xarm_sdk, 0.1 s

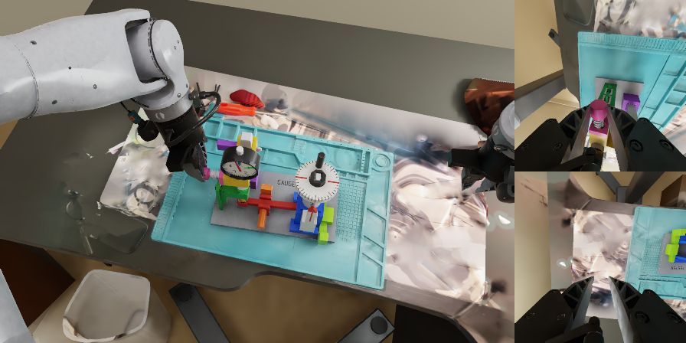R 442 -275 169, 2 -1 -100, 0 100 -1, 21. L 413 187 141, -24 -29 -93, 97 3 -26, 22. Camera 83 40 790, 47 7 -88, 16 -99 0
right.set_servo_cartesian([441.9, -274.7, 169.5, -179.7, 1.0, 179.7])
right.set_gripper_position(221)
left.set_servo_cartesian([413.1, 186.5, 140.6, -164.4, 15.9, 96.0])
left.set_gripper_position(222)

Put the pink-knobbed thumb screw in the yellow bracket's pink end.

right.set_servo_cartesian([441.8, -274.7, 169.5, -179.7, 1.0, 179.7])
right.set_gripper_position(233)
left.set_servo_cartesian([413.2, 185.0, 139.9, -164.4, 15.7, 96.1])
left.set_gripper_position(0)
